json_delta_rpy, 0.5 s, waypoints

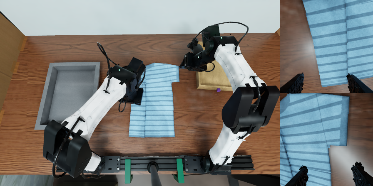R 446 -169 128, 16 37 -92, -2 -93 -37, 44. L 275 84 133, 1 -8 -100, -19 -98 8, 44. Camera 64 35 799, 35 3 -94, 1 -100 -3

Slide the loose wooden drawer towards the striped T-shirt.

{"right": {"position": {"x": 36.3, "y": -80.2, "z": -31.1}, "rotation": {"roll": -17.0, "pitch": -0.8, "yaw": -2.2}, "grip": 0.50}, "left": {"position": {"x": 42.0, "y": -86.5, "z": -13.4}, "rotation": {"roll": -2.3, "pitch": -1.4, "yaw": 5.8}}}
